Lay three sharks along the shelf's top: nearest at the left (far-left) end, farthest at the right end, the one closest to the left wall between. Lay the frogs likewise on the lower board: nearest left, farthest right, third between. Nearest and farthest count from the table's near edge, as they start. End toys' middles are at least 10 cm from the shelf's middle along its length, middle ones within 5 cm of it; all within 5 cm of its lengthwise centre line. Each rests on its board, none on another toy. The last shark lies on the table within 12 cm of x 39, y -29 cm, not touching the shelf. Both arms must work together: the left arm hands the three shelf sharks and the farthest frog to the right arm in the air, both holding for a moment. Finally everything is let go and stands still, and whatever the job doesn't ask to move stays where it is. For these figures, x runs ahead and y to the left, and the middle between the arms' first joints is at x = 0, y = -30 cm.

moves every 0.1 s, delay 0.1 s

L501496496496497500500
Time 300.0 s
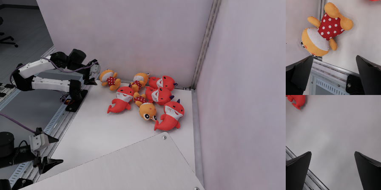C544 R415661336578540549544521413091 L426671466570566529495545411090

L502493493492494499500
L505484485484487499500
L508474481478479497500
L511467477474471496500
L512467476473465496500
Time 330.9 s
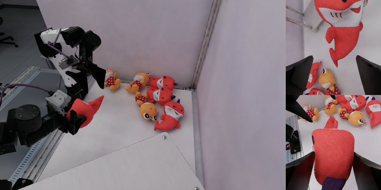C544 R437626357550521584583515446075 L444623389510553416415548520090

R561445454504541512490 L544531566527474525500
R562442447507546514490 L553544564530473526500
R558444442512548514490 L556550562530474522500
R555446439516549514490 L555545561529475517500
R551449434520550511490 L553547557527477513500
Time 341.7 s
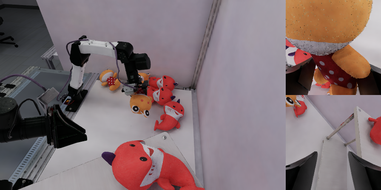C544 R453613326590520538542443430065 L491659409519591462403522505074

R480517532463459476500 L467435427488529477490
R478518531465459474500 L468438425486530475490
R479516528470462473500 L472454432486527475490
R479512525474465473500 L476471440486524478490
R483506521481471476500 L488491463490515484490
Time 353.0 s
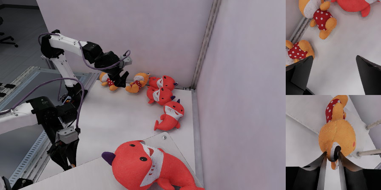C544 R435654308557537426441456433023 L469658443559568544550512414090

R483522432465500524490 L535543560501460471500
R493519448475497518490 L537542553503471478500
R503511463483496509490 L533529542504482484500
R508507471485496503490 L528520534504489487500
R506509477487498503490 L518508525505492491500
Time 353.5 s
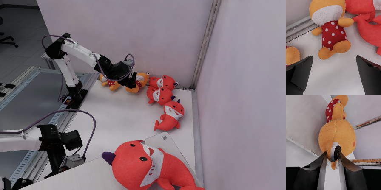C544 R432666288549527417450430448023 L479676460554557562578494438090

R502513481487499505490 L510503518505494495500
R497514484490500506490 L503502513505495498500
R493515485491501507490 L498503512505495501500
R490513486492501507490 L496505512505495502500
R488511487493501508490 L495506513505495503500
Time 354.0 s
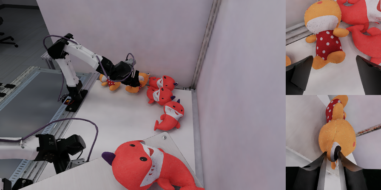C544 R437670286552521417449429451023 L484676462557552563579487440090

R486510487493502509490 L495506513505495503500
R485509487493502510490 L495506513505495503500
R484509487493502510490 L495506513505495503500
R484509487493502510490 L494506513505495503500
R484509487493502510490 L494506512505495503500
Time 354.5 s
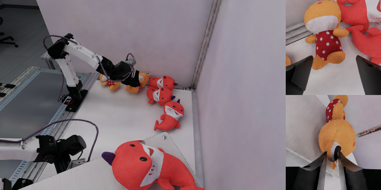C544 R437670286552520417449430451023 L484676462557552564579488440090

R484509487493502510490 L495504510505496502500
R484509487493502510490 L495502508504497502500
R485508487494502510490 L496502508504497501500
R487507490495501509490 L495502507504497502500
R491505494496501507490 L495502507504497501500
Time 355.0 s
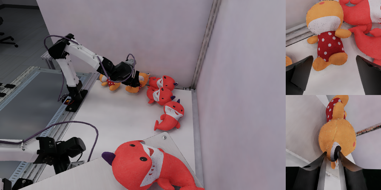C544 R435671284551519416450427454023 L484677463556552565580489440090

R493503496497500506490 L496501507503497501500
R494503497498500505490 L496501507503497501500
R495502497499500504490 L496501507503497501500
R495502497499500504490 L496501507503497501500
R495502497499500504490 L496501507503497501500
R495502498499500504490 L496501507503497501500
R495502498499500504490 L496501507503497501500
R496502498499500503490 L496501506503497501500
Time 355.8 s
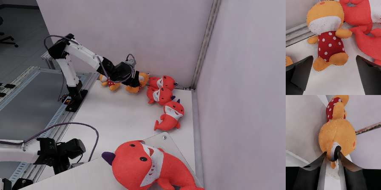C544 R434672283550519415452425455023 L484677464555552565580490441090

R496502498 L497501505502498501500
R497502499 L498501503
R497502499 L499501502
R497501499
R497501499
R497501499499500502528 L494499495499500502500
R497501499499500502528 L490497490497501504500
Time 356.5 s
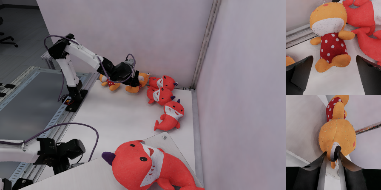C544 R434672283550519415453424456023 L483677465554551567581491442090

R497501499499500502526 L497512497497501504500
R498500499 L506523506497501502500
R498500499 L515531510497501499500
L517540511497502500500
R498499501 L518533506497503499500
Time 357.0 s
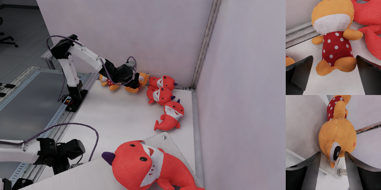C544 R434672283549520415454423455050 L482685468550553568582496444090

R497499503 L520523502496504496500
R494497508 L519514500496504495500
R493494514 L516511500497504495500
R493489520 L512507498497504497500
R492484524501499497500 L509504495497504497500
